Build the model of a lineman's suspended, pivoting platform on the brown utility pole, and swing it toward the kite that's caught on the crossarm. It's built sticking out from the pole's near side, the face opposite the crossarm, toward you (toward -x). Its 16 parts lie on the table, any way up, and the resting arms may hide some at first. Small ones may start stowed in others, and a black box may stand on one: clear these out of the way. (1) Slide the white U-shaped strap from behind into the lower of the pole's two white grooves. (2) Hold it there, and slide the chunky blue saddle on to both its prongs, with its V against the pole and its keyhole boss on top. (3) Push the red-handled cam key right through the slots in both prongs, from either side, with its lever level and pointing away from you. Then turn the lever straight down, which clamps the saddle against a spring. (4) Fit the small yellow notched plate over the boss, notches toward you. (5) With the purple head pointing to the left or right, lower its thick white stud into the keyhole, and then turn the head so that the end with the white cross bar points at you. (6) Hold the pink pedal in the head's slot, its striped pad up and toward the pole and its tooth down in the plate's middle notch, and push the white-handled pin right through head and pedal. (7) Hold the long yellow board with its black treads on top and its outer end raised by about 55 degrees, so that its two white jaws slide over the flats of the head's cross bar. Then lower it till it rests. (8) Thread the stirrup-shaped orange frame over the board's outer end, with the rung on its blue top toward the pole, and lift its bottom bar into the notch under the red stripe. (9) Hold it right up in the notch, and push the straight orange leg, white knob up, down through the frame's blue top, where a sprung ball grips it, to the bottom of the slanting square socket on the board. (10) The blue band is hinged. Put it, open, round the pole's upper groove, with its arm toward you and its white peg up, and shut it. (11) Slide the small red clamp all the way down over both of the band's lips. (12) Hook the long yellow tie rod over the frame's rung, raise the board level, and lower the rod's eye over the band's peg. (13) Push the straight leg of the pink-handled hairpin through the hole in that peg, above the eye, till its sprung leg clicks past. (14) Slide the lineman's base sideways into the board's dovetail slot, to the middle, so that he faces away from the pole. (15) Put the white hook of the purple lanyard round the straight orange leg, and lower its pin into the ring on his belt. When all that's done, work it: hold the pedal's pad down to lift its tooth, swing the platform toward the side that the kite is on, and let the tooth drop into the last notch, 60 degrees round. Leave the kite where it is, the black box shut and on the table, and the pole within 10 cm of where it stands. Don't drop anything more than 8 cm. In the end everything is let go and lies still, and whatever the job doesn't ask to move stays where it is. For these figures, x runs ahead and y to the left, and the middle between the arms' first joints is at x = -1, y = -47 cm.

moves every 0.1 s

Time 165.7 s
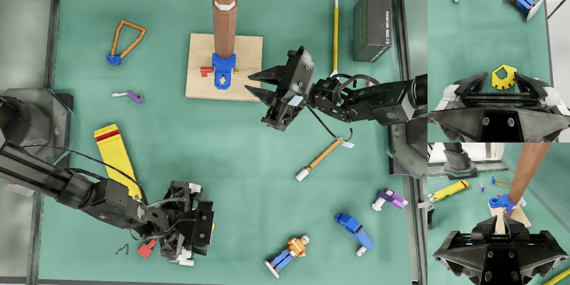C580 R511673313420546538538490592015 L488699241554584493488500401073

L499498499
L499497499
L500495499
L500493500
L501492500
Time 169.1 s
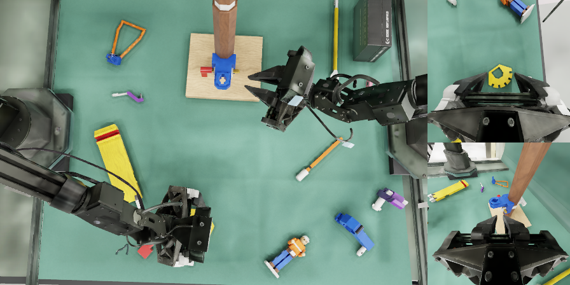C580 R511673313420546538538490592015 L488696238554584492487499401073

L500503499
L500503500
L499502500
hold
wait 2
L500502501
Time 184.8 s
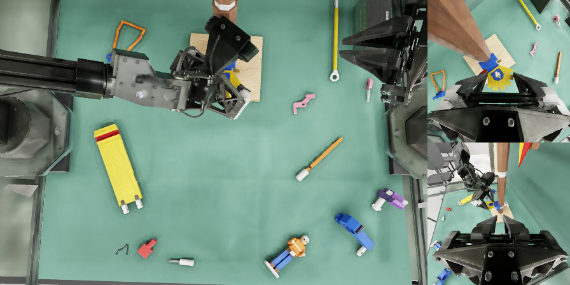C580 R546632313414542529532500595015 L501671314535584542577500436067

hold
hold
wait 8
L500500501500500500514
L500500500500500500508
L500500500500500500506
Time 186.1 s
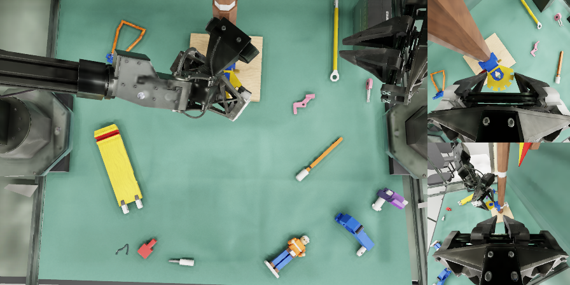C580 R546632313414542529532500595015 L501672314534584542577501436073

L501498500
L501498500
L500498501
L500498500
L501497500
L501497500
L501497499
hold
L501497500
L500498501
hold
L501498499
L501498500
L501498500
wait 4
R507497489499501496530 L497493497
R508496488499501496530 L498493497
R513489479502501494518 L495489494
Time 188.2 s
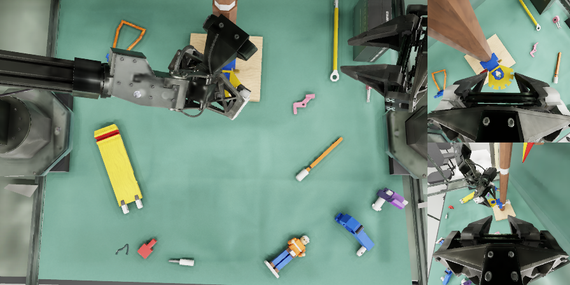C580 R547632309416547528533502594044 L500669314535584543578500437073

R512489485502502495500 L495492494
R516490477503502493500 L492488489500503500500
R521494476502504490500 L489486487500505500500
R522494471502504490500 L486484487500506501500
R523496472502504490500 L481485486500509501500
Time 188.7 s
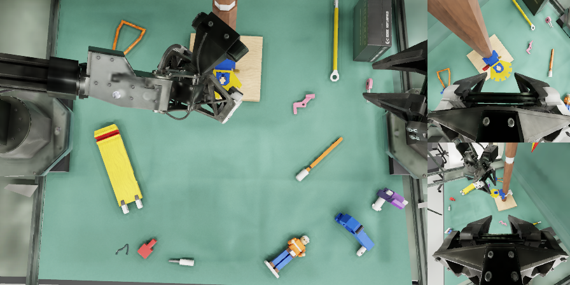C580 R555630297425559530537499593045 L496662310538583541574499433073

R523501472502505489500 L477485485500512501500
R522503474502505489500 L476487485500514501500
R521508473502505489500 L476487484500515500500
R521511473501505490500 L475488484500515500500
R520512474501505490500 L476489484500514500500
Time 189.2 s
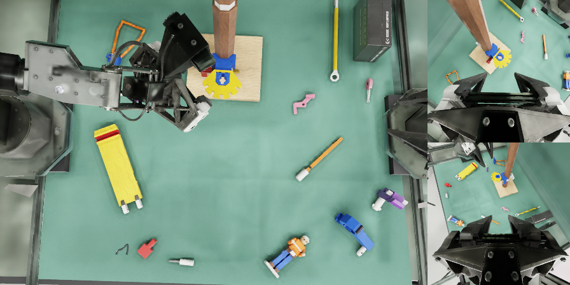C580 R565634283438571534541493591045 L486653304547582532559499419073

R520515473501505490500 L476489484500515501500
R520518474501505490500 L475490483500515501500
R519519475500504491500 L476491483500515501500
R519522475500504491500 L476490483500515501500
R518523476500504491500 L475491484500515502500
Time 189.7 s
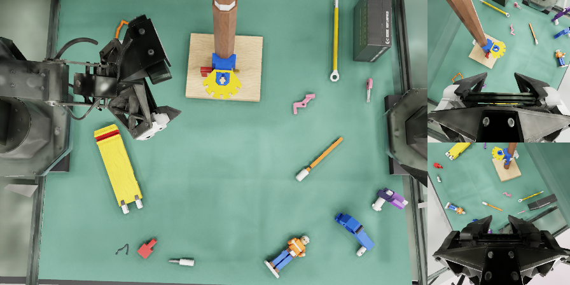C580 R574643270452580536545488588045 L475645298554581522538499408073

R518523477501504491500 L476491484499514502500
R517525478500504492500 L476492484499514502500
R517526478500504492500 L477491485499514502500
R516526479500503493500 L477493486499514502500
R516528480500503493500 L479494487499513502500
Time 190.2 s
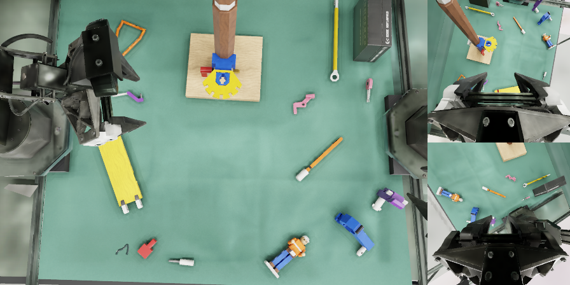C580 R582654259465586537548482586045 L464637292559580509516499401073

R516529481500503492500 L480495487500512503500
R514528483500503493500 L482497489500510503500
R513526486500503494500 L486499491499509503500
R511522489500502495500 L490502492499507503500
R509519493501502496500 L492504493499506504500
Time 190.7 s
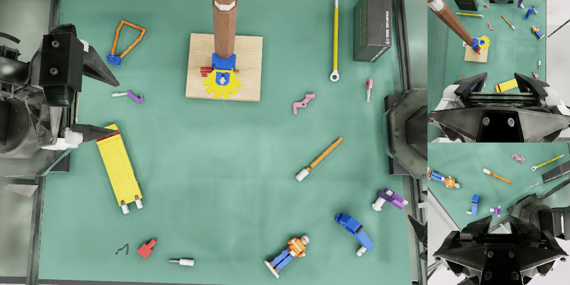C580 R587665250476590537549478585045 L456632288561580501502500400073

R508515497501502497500 L494505495500505504500
R505509501 L498507497499503504500
R504508502 L501507499499501503500
R504508502501501499500 L503509500499500503500
R504508504 L503509500500500503500
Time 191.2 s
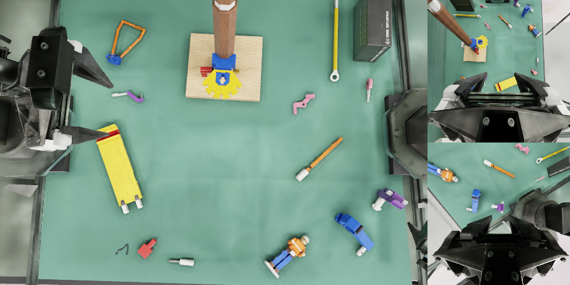C580 R589670247479591536549478584045 L454631287561579499498500400073

R503508504 L503510500500500504500
R504508505502501499500 L504509500500500504500
R503508504 L503508500500500503500
R503506506 L502504500
R502504507 L501503500
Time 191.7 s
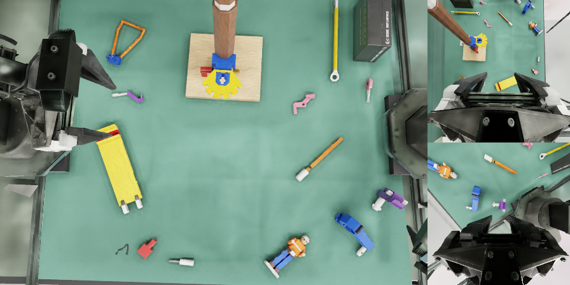C580 R590673245480591536549477584045 L455633287559581499498500400073

R502501508 L501502500
R501500508
R501500508
R501500508
R501500507
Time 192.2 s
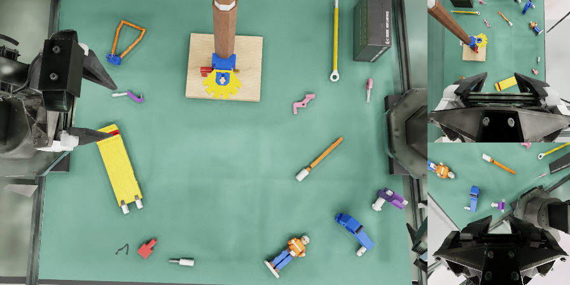C580 R590673246481591538549476584045 L455633287558581499498500400073

R500499504
R499499502
hold
hold
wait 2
R499508504500502500500
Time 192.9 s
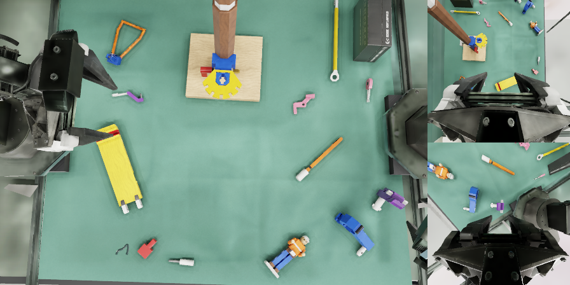C580 R590673247480590538550476583045 L455633287558581499498500400073

R497516508500503500500
R495521509501504500500
R495521509501504500500
R496517507501503500500
R496514506
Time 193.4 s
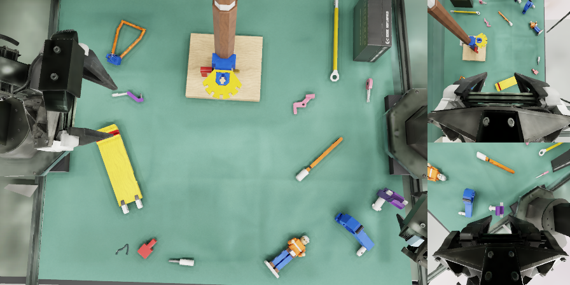C580 R589680250481590539552476582045 L455633287558581499498500400073

R497512506
R497511506
R497510505
R497508504
R498508504
